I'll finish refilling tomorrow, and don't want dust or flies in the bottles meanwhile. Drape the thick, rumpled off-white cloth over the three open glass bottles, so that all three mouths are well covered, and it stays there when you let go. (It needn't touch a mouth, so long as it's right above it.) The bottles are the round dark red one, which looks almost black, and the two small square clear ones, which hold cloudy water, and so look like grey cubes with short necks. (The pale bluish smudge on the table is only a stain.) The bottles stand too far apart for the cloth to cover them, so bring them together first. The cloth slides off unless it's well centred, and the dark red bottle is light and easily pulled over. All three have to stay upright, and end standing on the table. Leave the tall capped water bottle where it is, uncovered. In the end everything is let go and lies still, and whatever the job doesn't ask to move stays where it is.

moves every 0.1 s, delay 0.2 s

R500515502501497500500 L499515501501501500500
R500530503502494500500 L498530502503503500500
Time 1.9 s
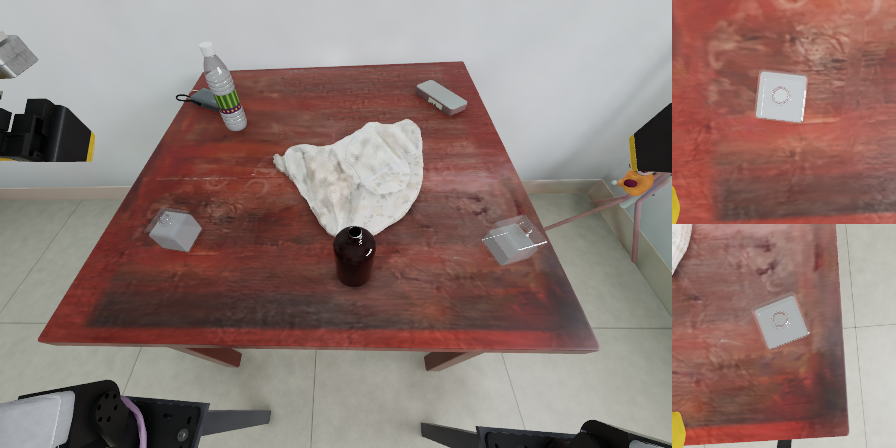C555 R586553302501589547600502494094 L410554316503589545600500494095

R500541504504491500500 L497541503504504499500
R499524506506492500500 L498523505507504500500
R499519510510490499500 L498518510510505500500
R498522513511489499500 L499521512512506500500
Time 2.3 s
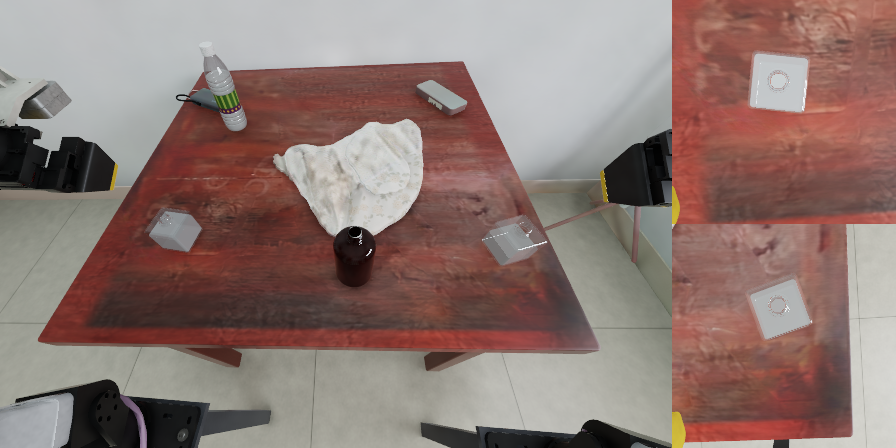C555 R586564301499590543600503497094 L409566315504591541600499493095

R498534510509488500500 L498532509510506499500
R497523509508490500500 L498521508509505499500
R498521512509489500500 L498519511510505499500
R498523512511488499500 L498521512512506500500
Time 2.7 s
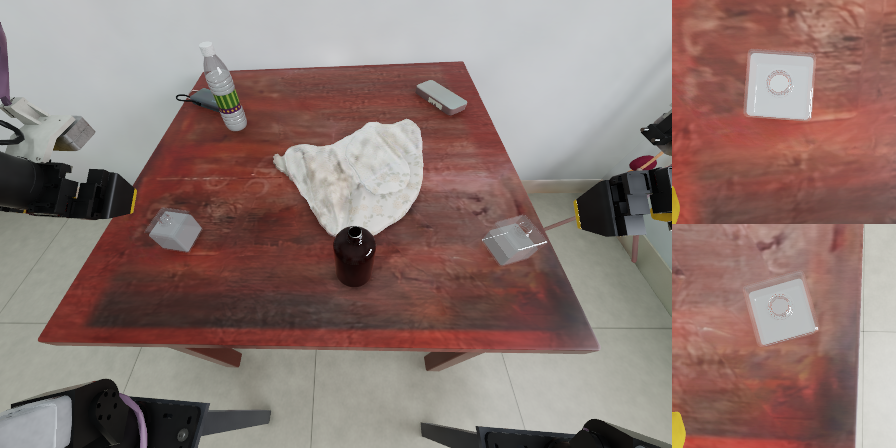C555 R587576302495589546600503505094 L408577315506590544599499489095

R498530510510488500500 L499529510511506499500
R497522509508490500500 L499521509509505500500
R497515511509490500500 L499511511509505500500
R498512512509491500500 L499505512510505500500
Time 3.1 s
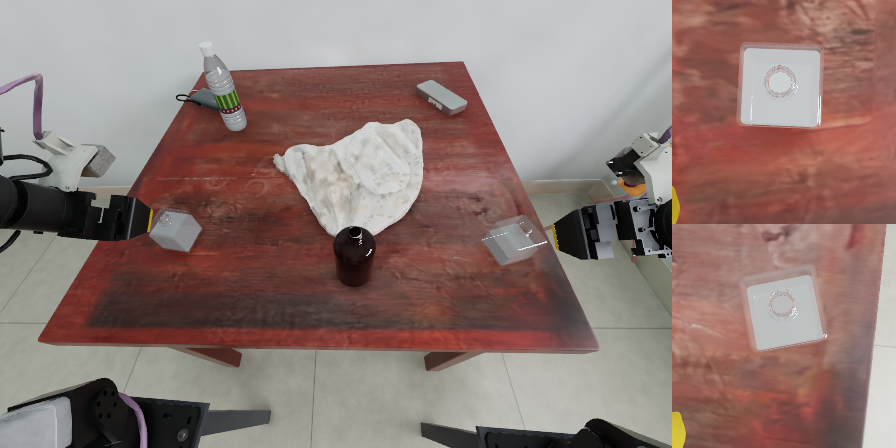C555 R587587303491587548599503513094 L407588316508588547599498486095

R497515508507492500500 L500506509508504500500
R497514507506493500500 L501506506506503499500
R497511506505493501500 L501503505506503499500
R497509506504494501500 L501502504505503499500
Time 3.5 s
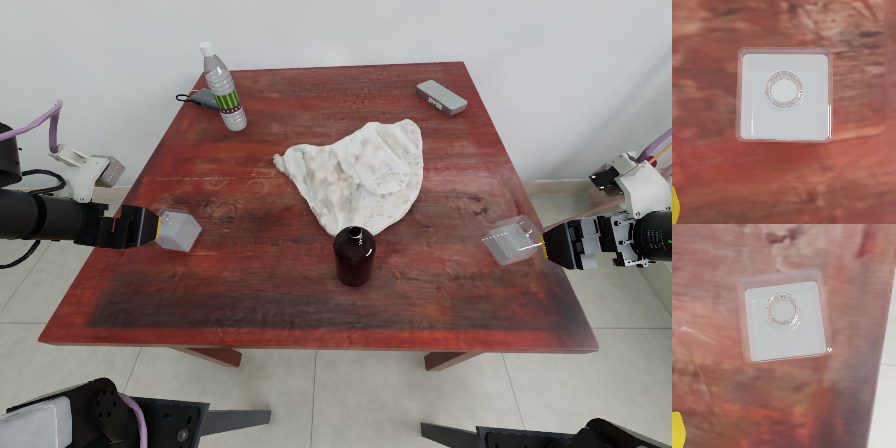C555 R587593305489585552598501520094 L406593318509585551599499484095

R497508505503495501500 L501503503505503499500
R496509503503495502500 L501502503504503499500
R496509502503495502500 L501502503504502499500
R496510502502495502500 L501502503504502499500
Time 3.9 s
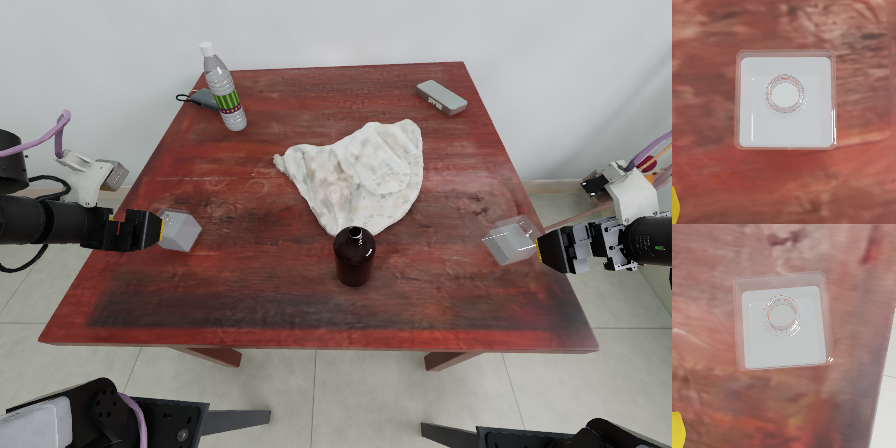C555 R587596306488583554597499523094 L406595318510584553598500482095

R496506502502496502500 L502502502503502499500
R496503502502497502500 L502500501503502499500
R496501501501498502500 L502498501502502499500
R496501500501498502500 L502498501
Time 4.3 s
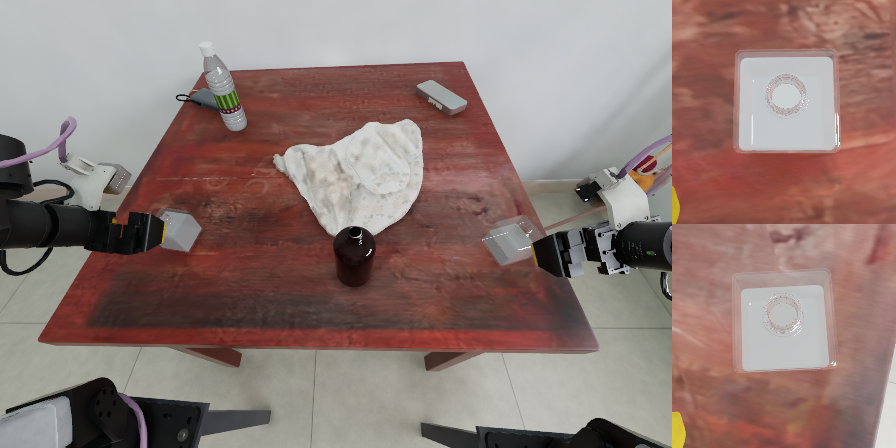C555 R587598307486583555597499526094 L406597319510583554598500482095

R496502499501498502500 L502498500
R496502499501498502500 L502498500
R496501499 L501498500
R497499500 L501498500
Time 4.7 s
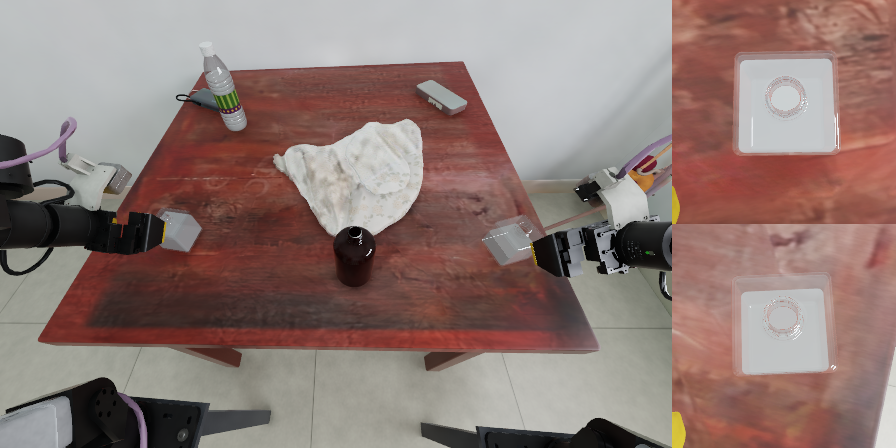C555 R587598307486582555597499526094 L406597319511583555598500481095

hold
hold
hold
hold
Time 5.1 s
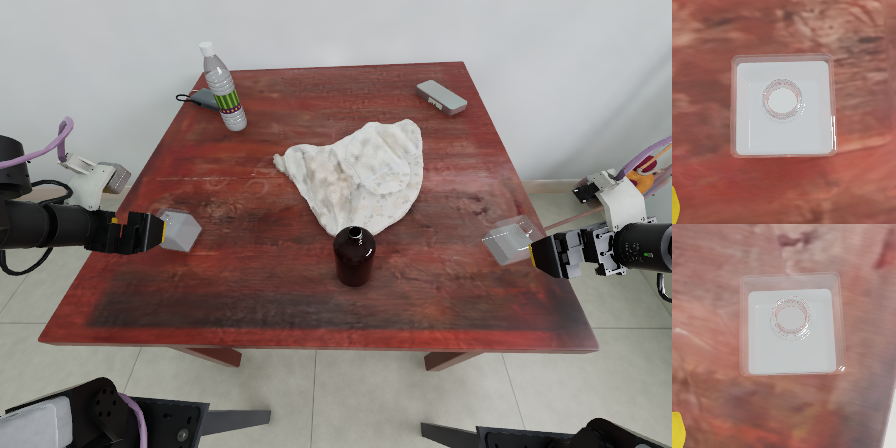C555 R586599307484582555596500527094 L407597319512583555598499480095

hold
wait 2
R499512508 L501513507
R497524517500499501500 L502525515501500500500
R498527518 L502528516
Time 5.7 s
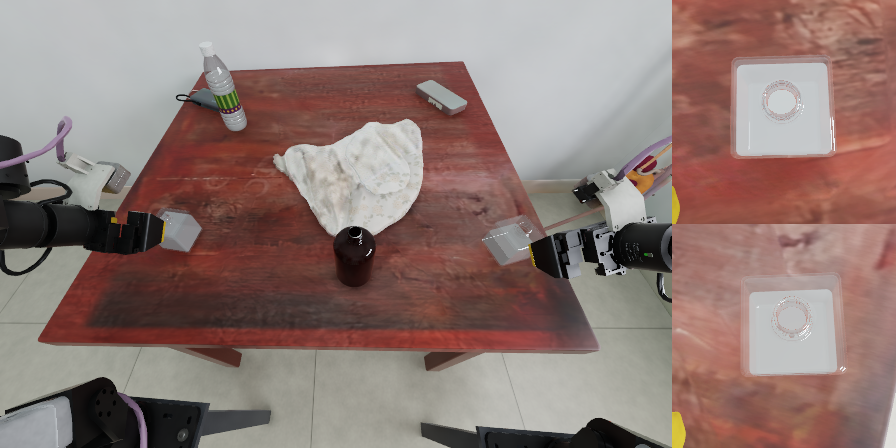C555 R586599307484582556596500527094 L407596319512582556598499480095

R497530521 L502529520
R497524522 L502523523
R498522523 L502522524502498501500
R500516517 L500516518502498501500
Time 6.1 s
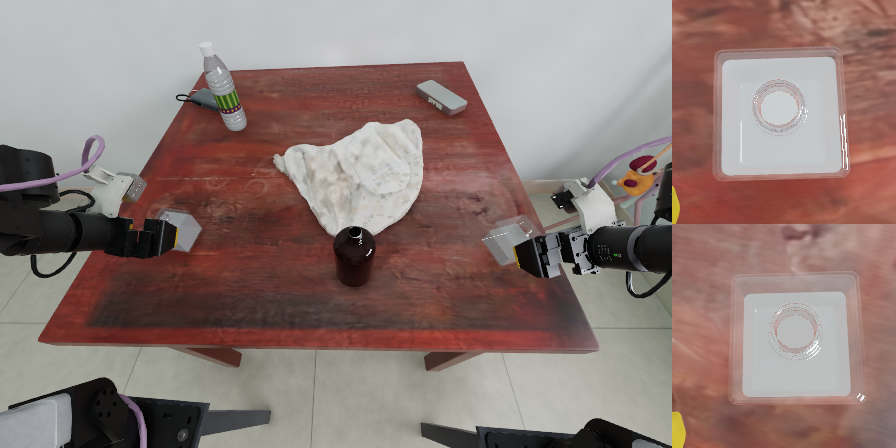C555 R585607311481582554596502529094 L407605322513583555598498479095

R502513515501503498500 L499513516502497502500
R502512513501503498500 L499512514501497502500
R501515511 L500514513
R501515509499503499500 L500515510
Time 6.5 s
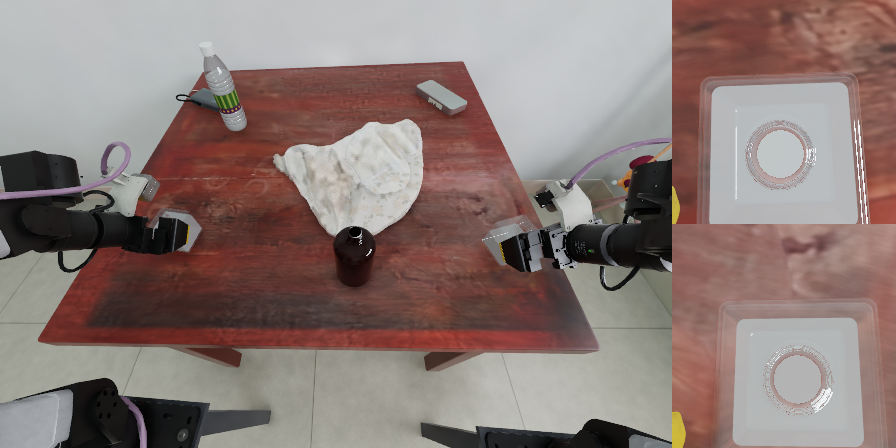C555 R584612316481581555595502530094 L408610327513581557598499479095

R501513507498502499500 L499513508
R501512507 L500512508
R501512507499502498500 L500513507
R501511507499502498500 L501513507
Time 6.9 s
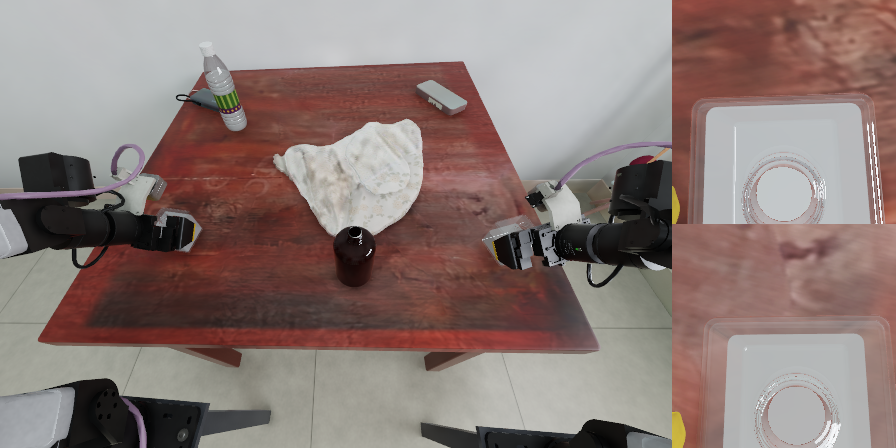C555 R583615318481581556595502530094 L408613330512581557598500479095

R501510506499503499500 L500511505
R502508503498503499500 L500509503
R502507502498503499500 L500507502
R502507500498502499500 L500507501
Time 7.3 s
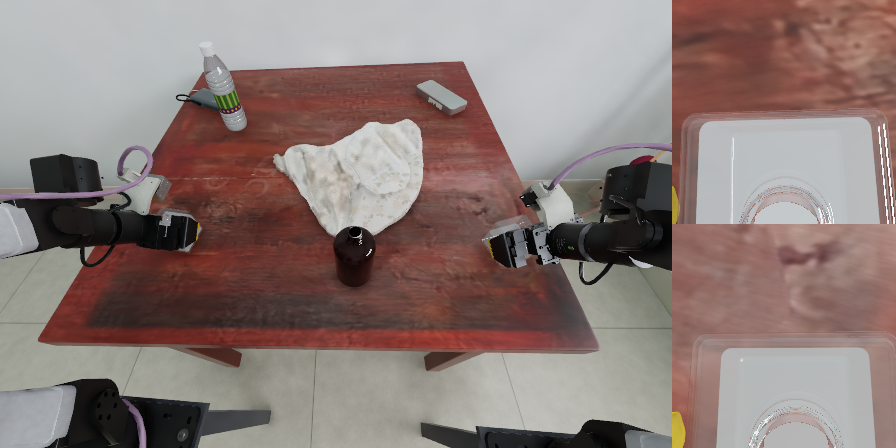C555 R583617320481581556595501530094 L408615332512581557598500480095

R502507500498502499500 L500508500
R502507500498502499500 L501508500
R501507499497502499500 L500506500
R501506499498501499500 L500503500
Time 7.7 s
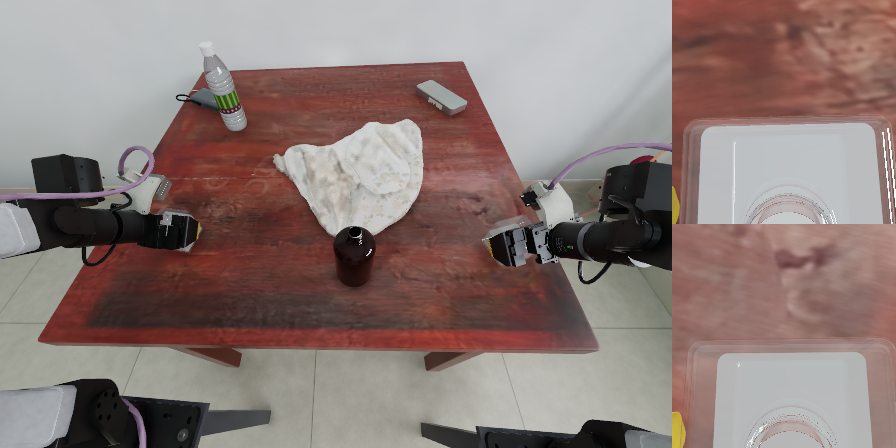C555 R583617321482580557596501529094 L408615332512581557598500480095

R501504499
R501502499
hold
hold
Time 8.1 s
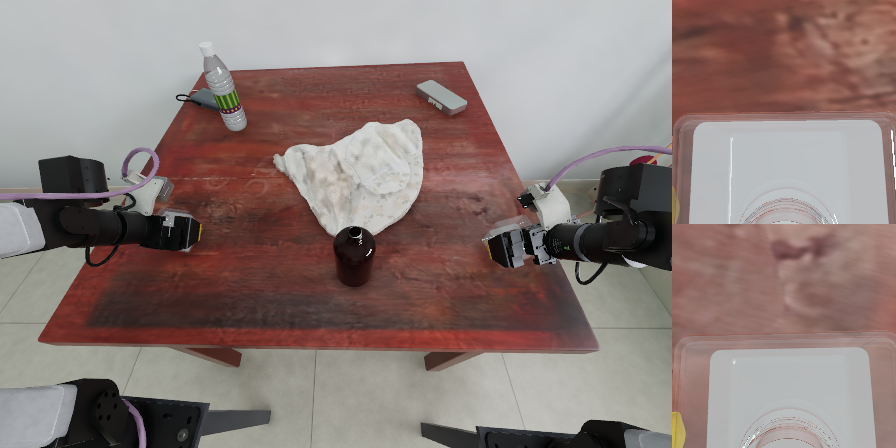C555 R583619320483582555596501528094 L408617332511582556598500481095

hold
hold
R500499500500500500460 L500500500501501500460
R500500500500500500460 L500500500501501500460
R500499500500500500470 L500500500500501500471
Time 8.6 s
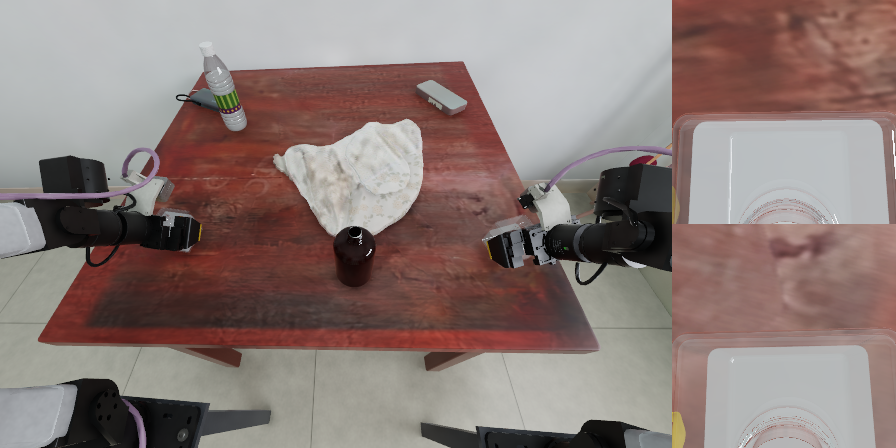C555 R583619320483582555596500528085 L408617332511582556598500481085

R500500500500500500479 L501500499500501499479
R500500500500500500479 L501500500500500499479
R500500500500500500479 L501500500500501499479
R497486498 L504486498
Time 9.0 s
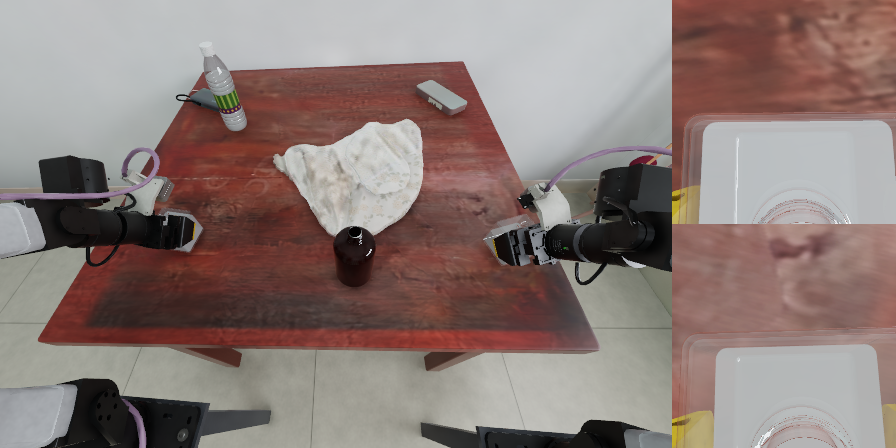C555 R583619320483582555596501528068 L408617332510582556598500481068

R493472497 L508472496
R482470492500498500490 L521471490500504499490
R474469492502495500490 L532469487502508500490
R471472494504494500490 L536471489504509500490
R470480491503494500490 L536478487504509500490
R469487488502494501490 L535486483503507500490
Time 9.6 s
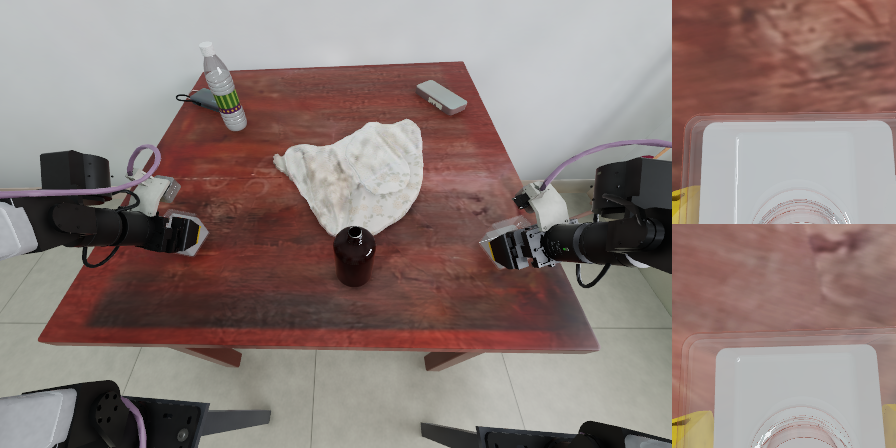C555 R577614317481583552595501532068 L416612328515584553597499474068

R468492486502495501490 L535491481502507500490
R468492487502495501490 L536490482503507500490
R468490488503496500490 L535488485504506500490
R469488490504496500490 L535487487505505500490
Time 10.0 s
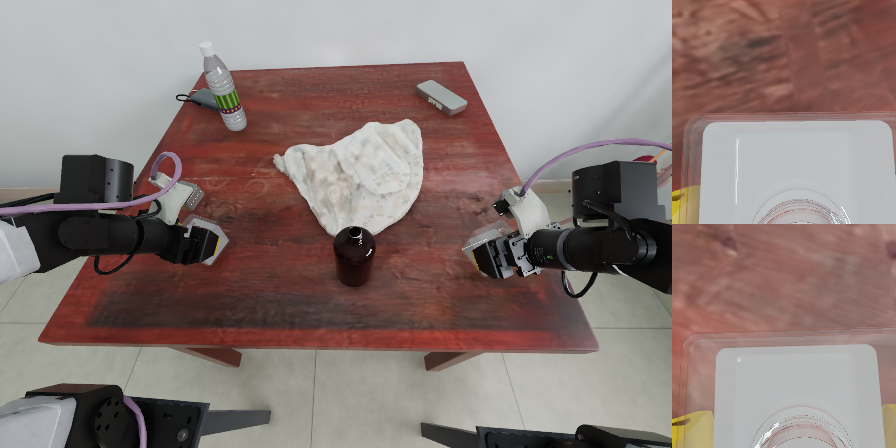C555 R566613312477583550592502540068 L429611321522584549592498462068

R470488491504496501490 L535487487505505500490
R470489491504497501490 L534488487505505500490
R470490491504497501490 L534488488505505500490
R469490490504497501490 L534488488505504499490
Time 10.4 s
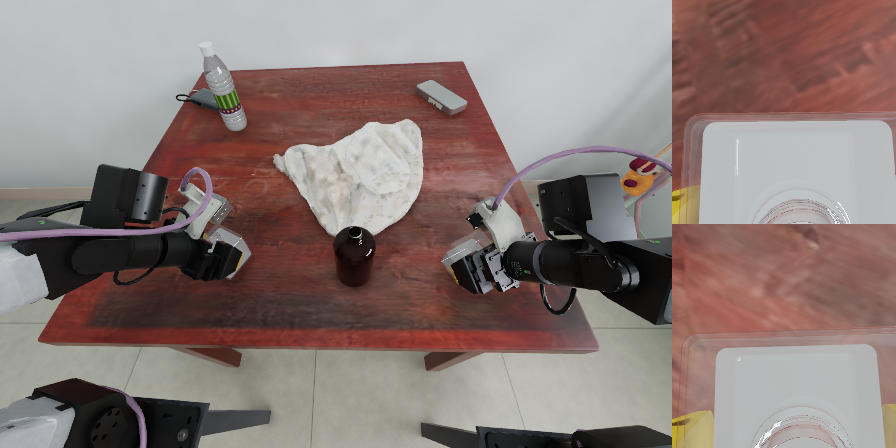C555 R555613307473584548588502547068 L443611314528584546587498451068

R470489491504497501490 L535488488505504499490
R470489492504497501490 L534487489505504498490
R470489492505497502490 L535487490505504498490
R469490492505497502490 L536486491506504497490
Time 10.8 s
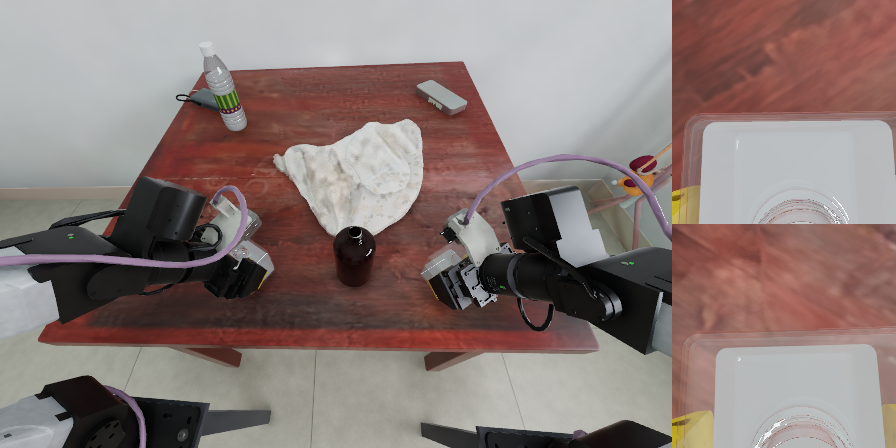C555 R544613301470584545584501554068 L456611307532585542580499441068

R469489493505498502490 L538486492506504497490
R467487495505498503490 L540485494506504497490
R467486496506498503490 L543483496506503496490
R467486498506498503490 L545479499507503495490
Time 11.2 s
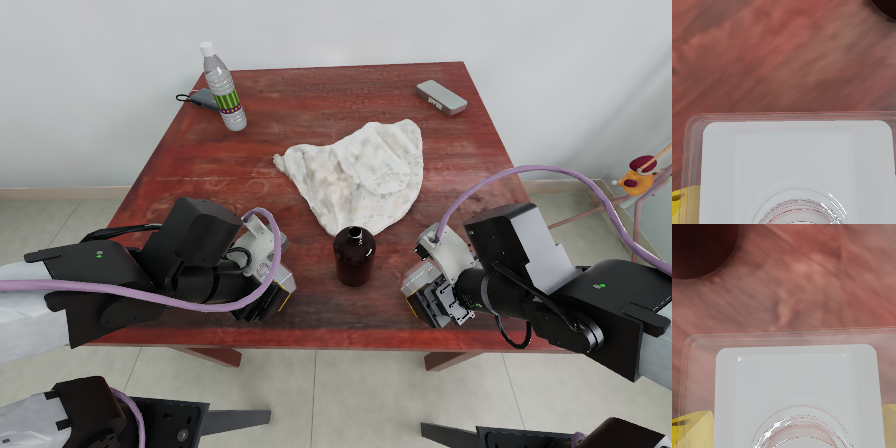C555 R534614295467585541580501560068 L467612298536586537573499432068

R476486504506500504490 L535476507508500493490
R477489509506501504490 L531481510508500493490
R477491512507501505490 L529487511508500493490
R474492512507500505490 L530490510507500494490
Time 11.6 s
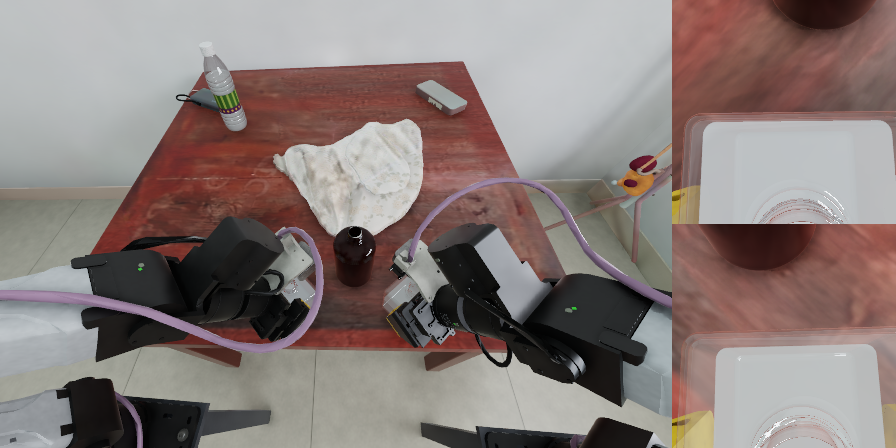C555 R526615289466586538576501565068 L477613293538587533567499425068

R474491512507499506490 L531488509507501493490
R480487513508501506490 L525483512508499493490
R484489515508501506490 L520485514507498493490
R486490516508502505490 L516489515506497494490
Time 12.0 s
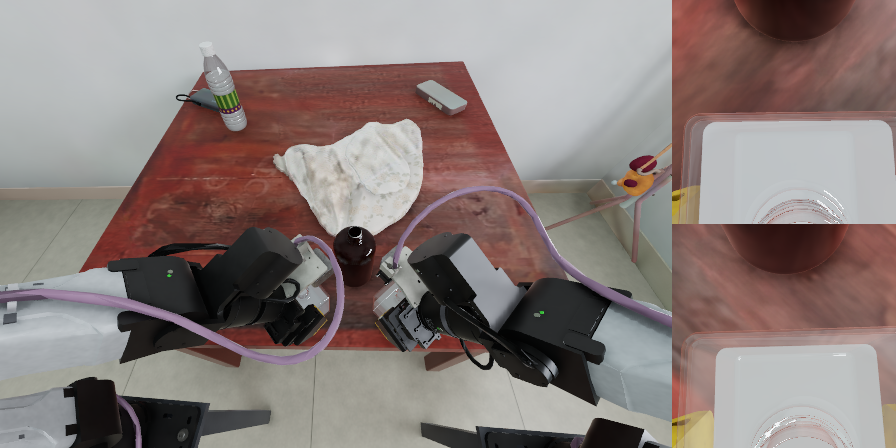C555 R522618289466586537575501566068 L482616291539586532564500423068

R488494515507502504490 L515491515506497494490
R489496513506501504490 L514493513505497495490
R490496513506501504490 L511496511504497496490
R491499511505501504490 L509498510504497497490
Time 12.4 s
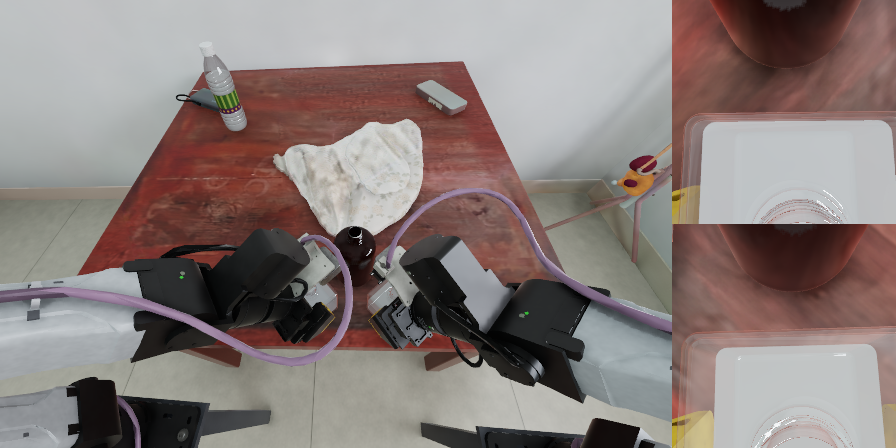C555 R519619290465585539575501566068 L485616293541584534564500423068

R493500509504501503490 L507500508503498498490
R496500507503501502490 L505500506502498499490
R498500504 L503499504
R499500503 L501499503
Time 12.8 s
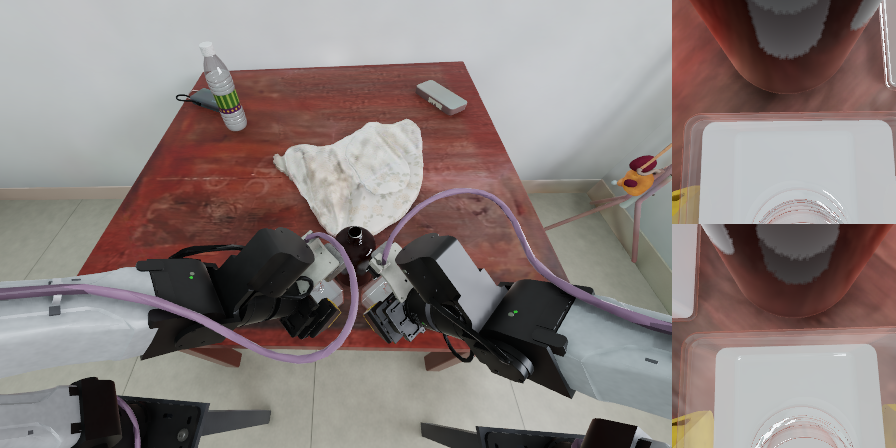C555 R517619293462583542575501566068 L487616295543582537565500424068

R499500502 L501499503
R500500502 L501499503
L501499503
L501499503
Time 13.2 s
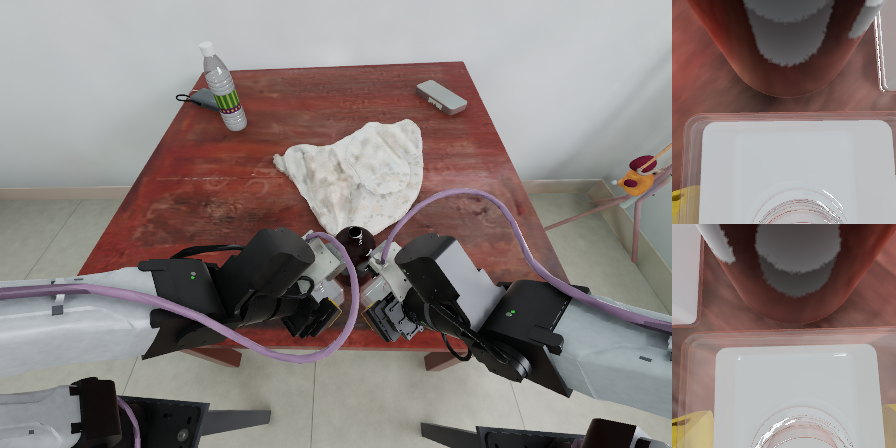C555 R517619293462582543575501566068 L488616295544582537565500424068

L501499502
L501499502
hold
hold
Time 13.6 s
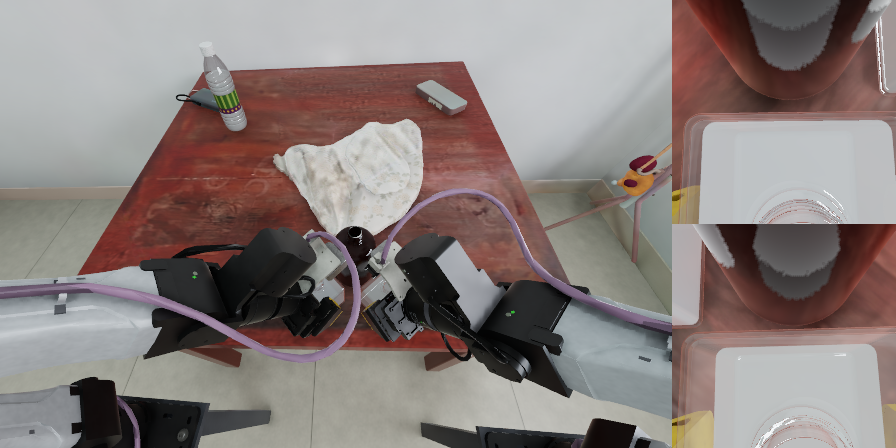C555 R517619293462582543575501566068 L488616295543582537565500424068

hold
hold
R500500500500500500521 L500500501500500500521
R500500500500500500521 L500499500501500500521
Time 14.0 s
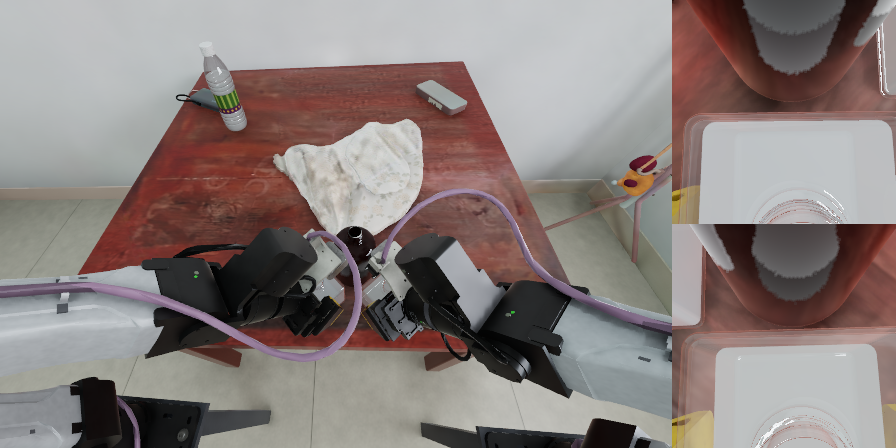C555 R517619293462582543576501565068 L488616296543582538566500425068

R500500500500500500517 L500499500501500500517
L500498501
R499498500 L500498501
R499498500 L500498501
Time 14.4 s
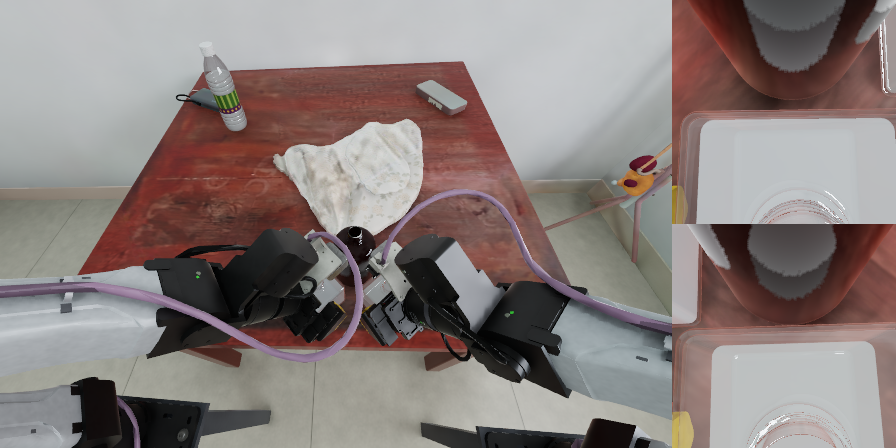C555 R517619293462582544576500565087 L488617296542582538566501425088

R506483492 L492482493
R514468483 L483467486
R522453483 L475453486
R527448486 L469450490
R530455507498498498500 L468458511498497503500
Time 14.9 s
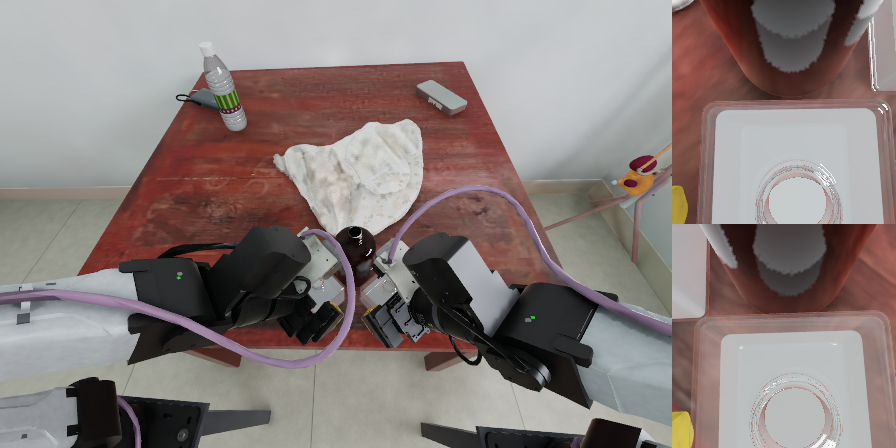C555 R519614291461580545576500565087 L486610294544581539566501425088

R532461525497495497500 L467466529497496504500
R527472532496493497500 L475479537496497505500
R518480530497490498500 L485487534496501504500
R511484526497488500500 L494493529496503503500
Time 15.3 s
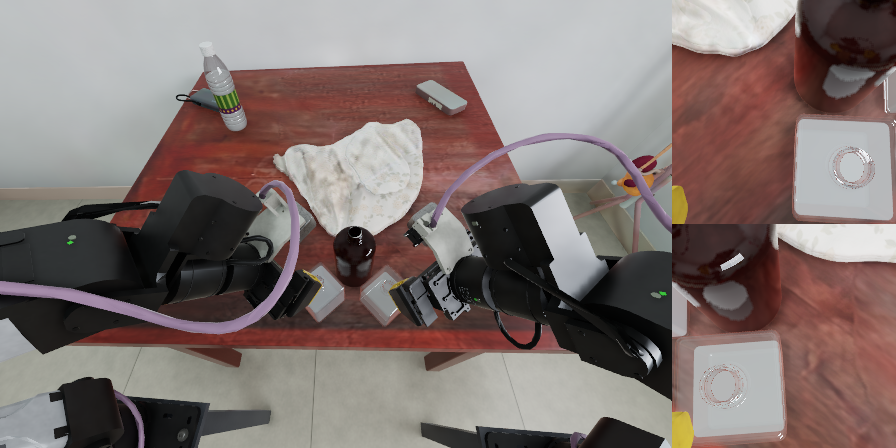C555 R529598298463579549579499561087 L478593302543578545572501430088

R505488515498489501500 L497497517496504502500
R505487520500490502495 L501496518498503501494
R505488525500491502495 L504496521498502500494
R507487535500492503500 L505496529
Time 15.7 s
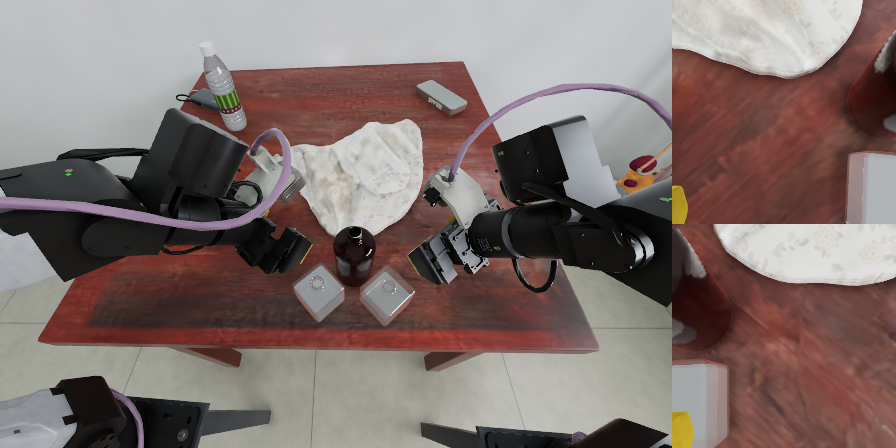C555 R535595308463581546577499564087 L475590313540580545574502432087

R505489527501493503500 L504497522499501499500
R504490526501492503494 L506498521499501499494
R504490528501492503494 L508498522499501499494
R506490538502493503500 L510497531500499499500
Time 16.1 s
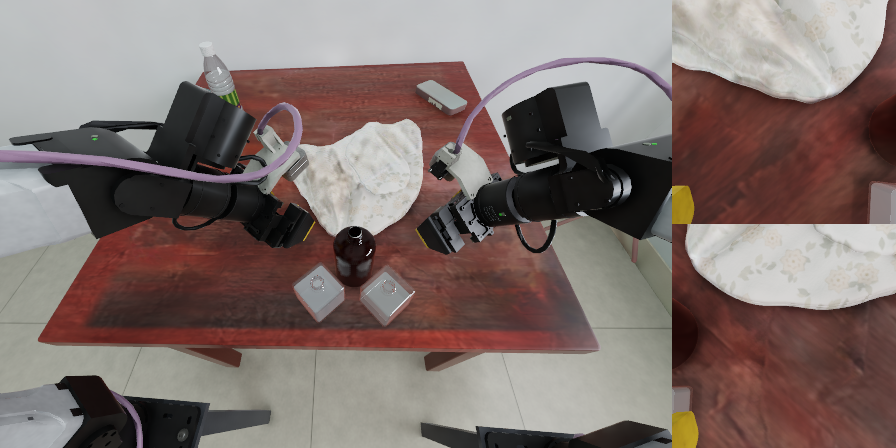C555 R539594318461581544575500566082 L476589321539580545575502433081

R505491528502494503500 L507498524
R504493526501494503494 L508498523500500498494
R505492529501493504494 L509498526501500498494
R508492539501494504500 L511497533501499498500
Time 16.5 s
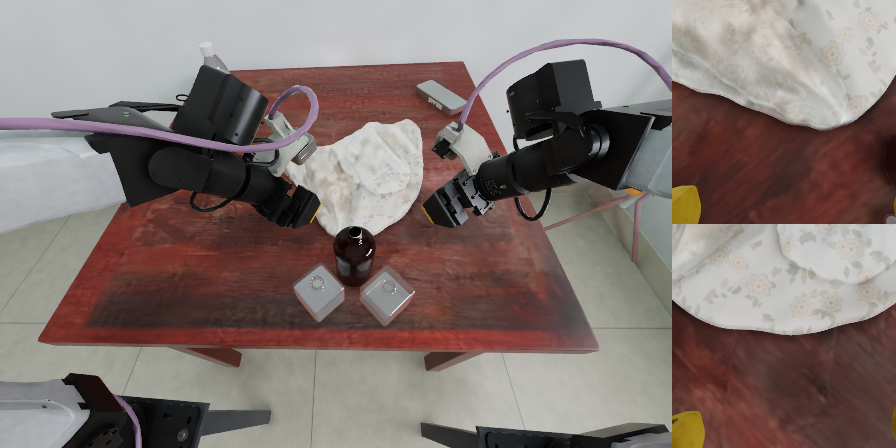C555 R542593329460580544573500568077 L478589329538580546576501435076

R506494528501495503500 L509498525
R505494525500494503494 L509499525500499498495
R505493527500493504494 L509499527500499498495
R507493537500493504500 L511499533500498498500
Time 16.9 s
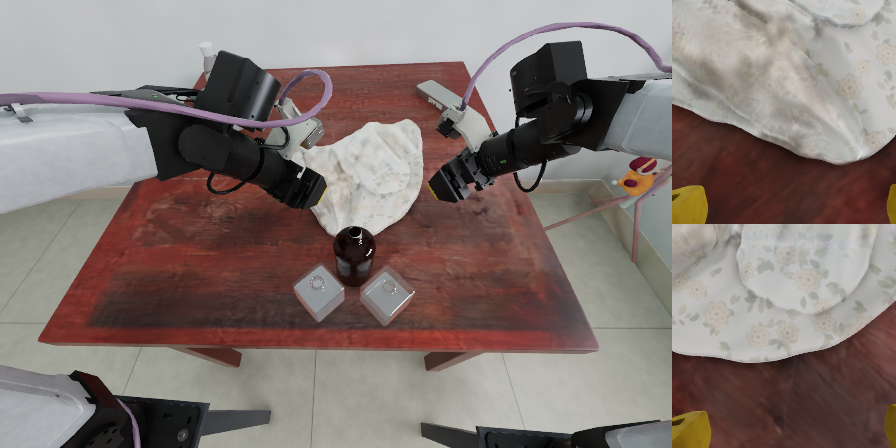C555 R546593341458579544572499569071 L481589337537580547577501437070

R507496526500495503500 L507501524
R506498523499495503494 L507501523499499499494
R505497524498494504494 L507501526499498499494
R506494533499494504500 L508501531
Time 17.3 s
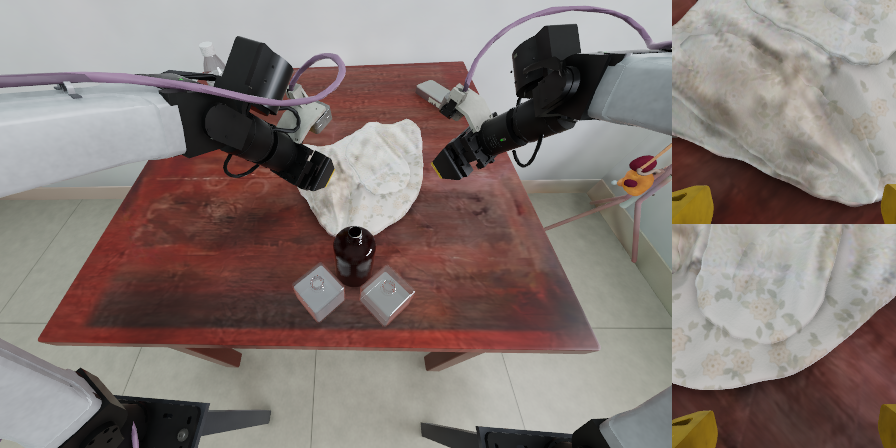C555 R549593352457578544570498571066 L484588346537579549579502438066

R507497525499495504500 L504504523
R505499517497495504494 L502506518498498500494
R503499512497495504494 L502506514497498500494
R502497514498496504500 L503505515
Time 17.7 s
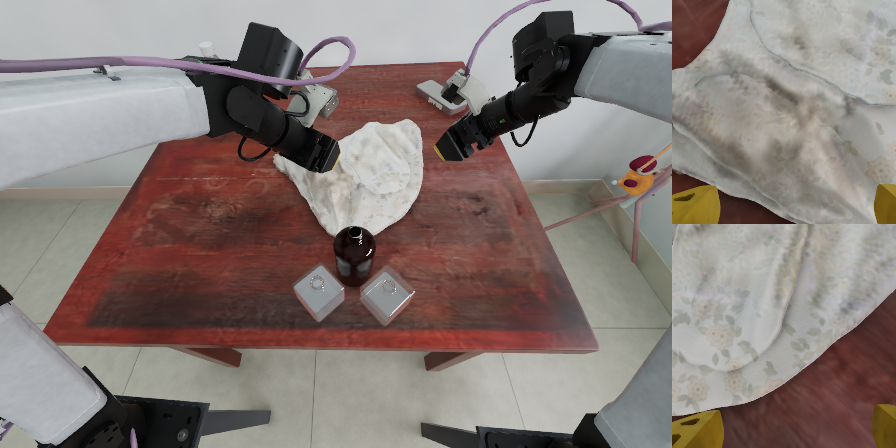C555 R552592364455577545569498573060 L487587355537577551580502440060

R502499510498496504500 L501506514498498500500
R502500507497496503500 L499507511498498500500
R501499505497496503500 L499507509497498500500
R500499504497497503500 L499506509
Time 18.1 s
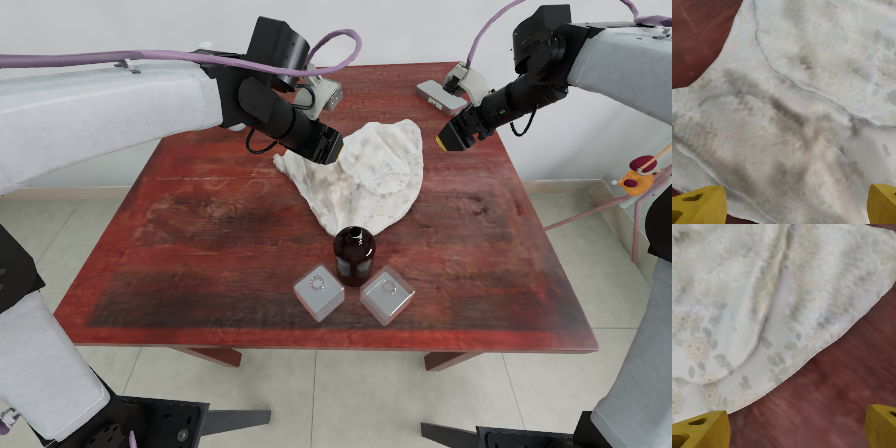C555 R554592370454577544567498574056 L489587359537577552580501440056

R500500502497497504500 L499505509
R501500502497497504500 L499506508
R501500503498497504500 L499507507
R501500501498497504500 L498507505
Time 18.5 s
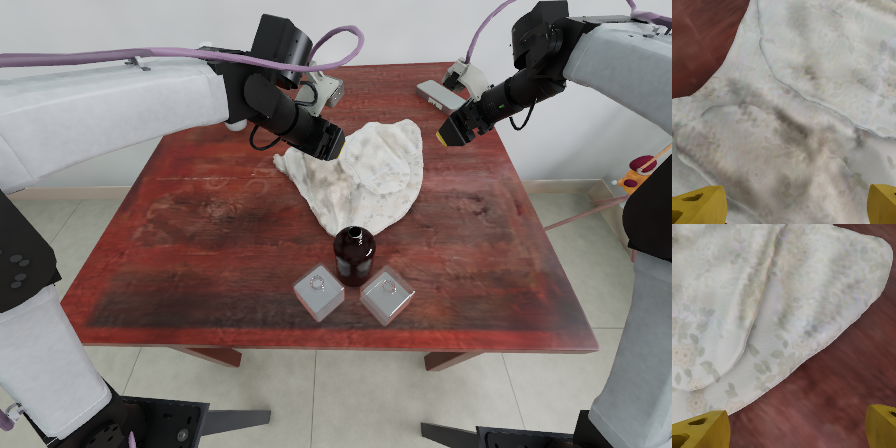C555 R555592373454577544567498574056 L490587362537577552581501441056

R499500498498497504500 L497507503
R498499496498497503500 L497507502
R497499497498497503500 L497507502
R498499497498497503500 L497507502
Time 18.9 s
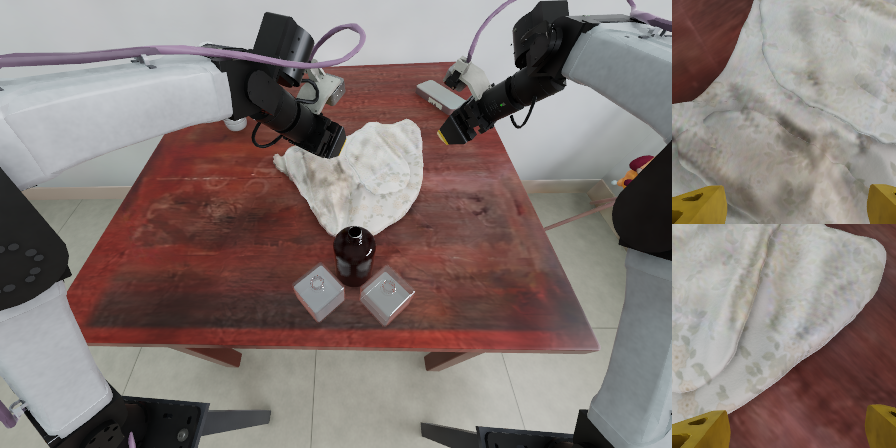C555 R556592374453577543567499575056 L490587363537577552581501441056

R498498497498498503500 L497507502
R498500496498498503500 L497506501
R499500497498499502500 L498504500
hold
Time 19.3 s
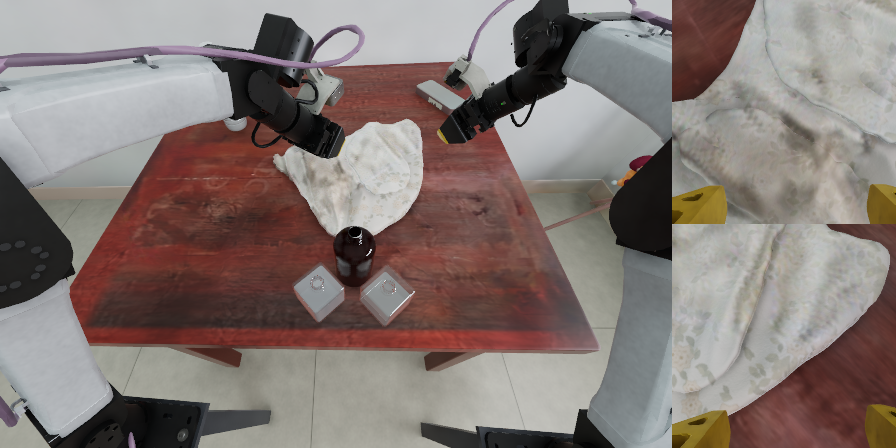C555 R555592374452577542566500576056 L490588363536578552582501442056

hold
hold
hold
hold
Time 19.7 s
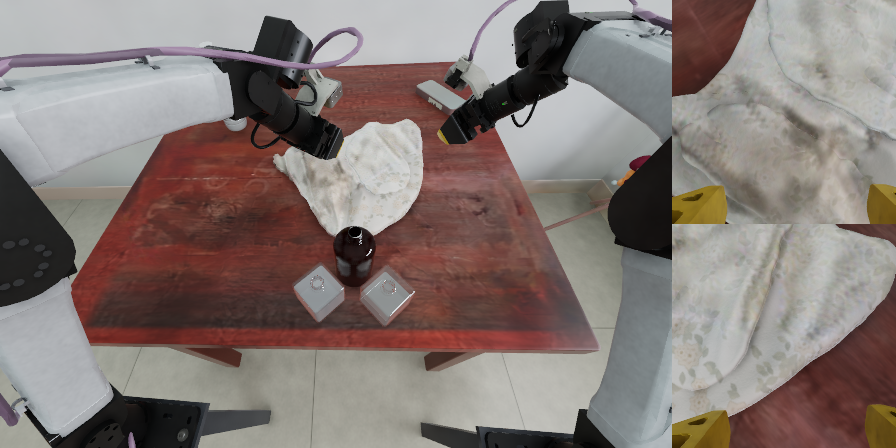C555 R555592373450577540565502576056 L489589363536578551582500442056

hold
R492510508 L508509509
R483519515501500500500 L515519517
R480523518 L517524520
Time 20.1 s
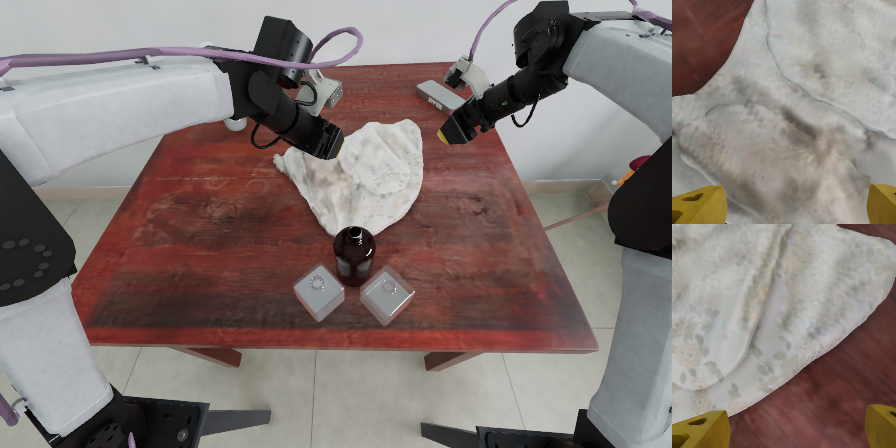C555 R555592373450577540565502576056 L489589363536578551581500442056

R475527521 L519528521
R472525524502500499500 L521525522
R477518524504501499500 L521517522503500499500
R482519521504501498500 L519517519503500499500
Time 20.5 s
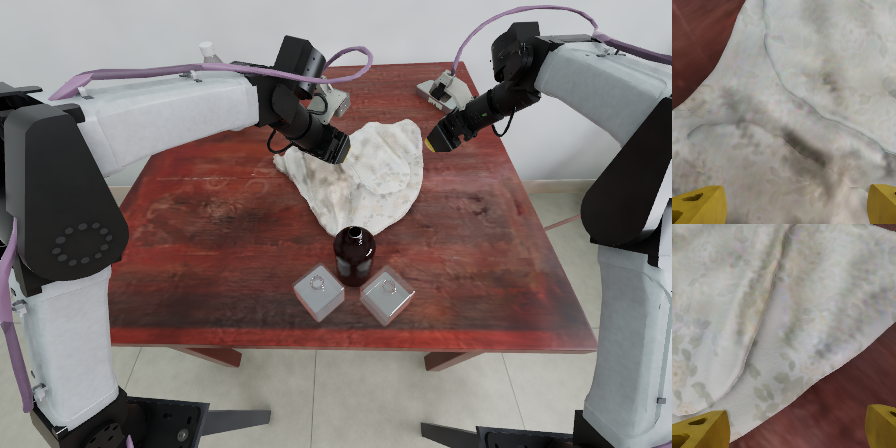C555 R549601377449577538564504577056 L493599370535580549582499443056

R487519517503502498500 L517517515503500500500
R490517516503502498500 L516516512503501500500
R491516515503502498500 L514515510
R493514511502502498500 L510512507
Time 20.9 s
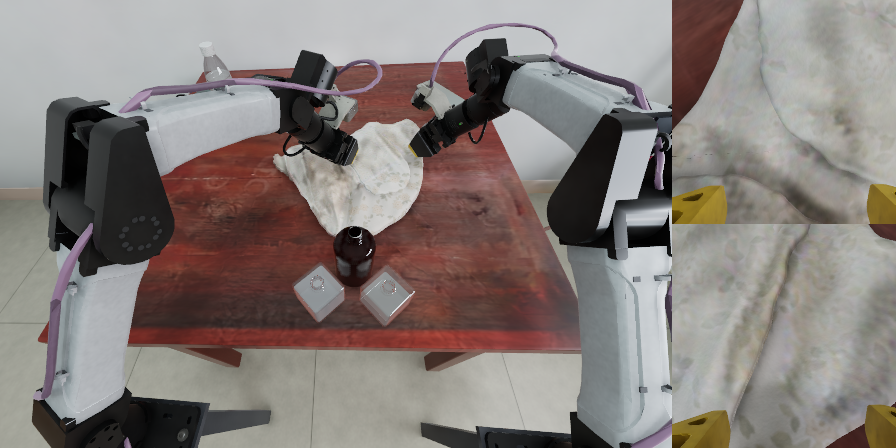C555 R544608382448576538562504578056 L497606376535580549582499443056

R495511509502502498500 L508509505503500500500
R496509507503502498500 L507507503503500499500
R497508507503502498500 L506507503503500500500
R497511505502502498500 L506511501
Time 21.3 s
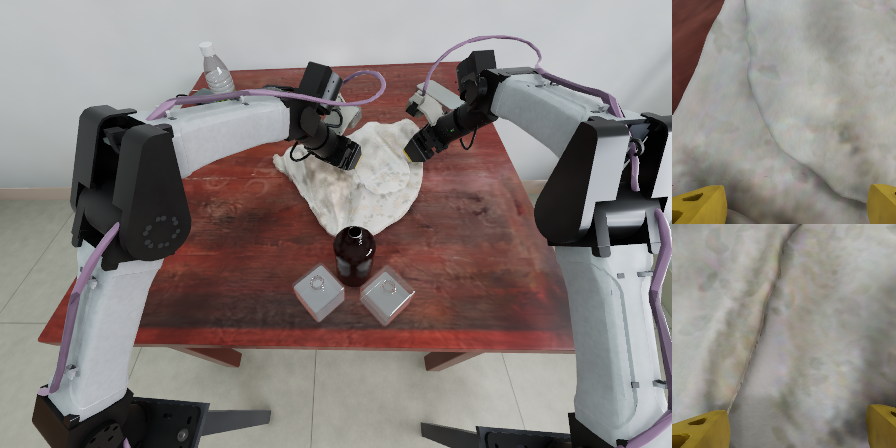C555 R542613384448576538563503578056 L499610378536580549582499442056

R497513503 L504516500
R497516502 L504518498
R497514501 L503516497
R497514499498502498500 L503513496
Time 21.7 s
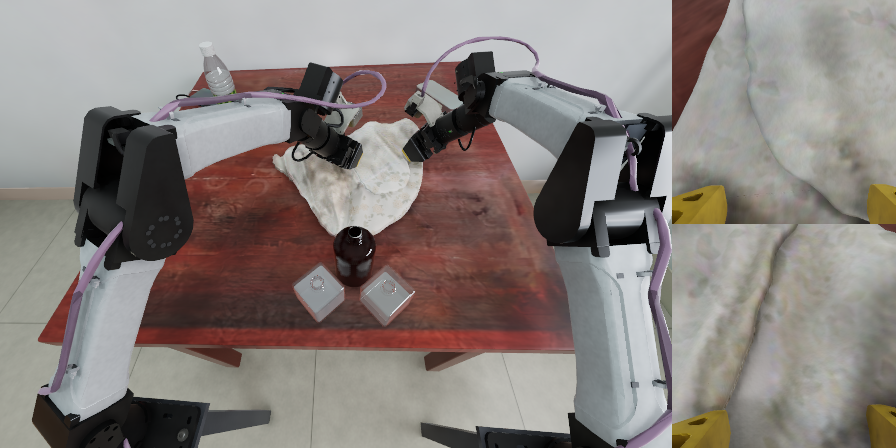C555 R542613386448575541563501578056 L500611379537578551582499442056

R498514498498502498500 L503510497
R498514498498502498500 L503510496
R498514498498502498500 L503510496
R498514497497502498500 L502509496
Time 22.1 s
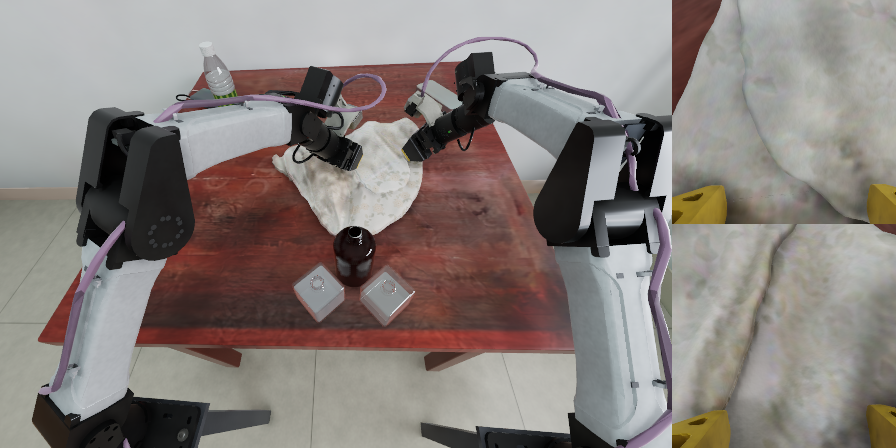C555 R542613386448574542563500578056 L500612379537578551582499442056

R498512496496502498500 L502507497
R498511495496502498500 L500506498
R499510494496501499500 L500505498
R499510494496500499500 L499505498
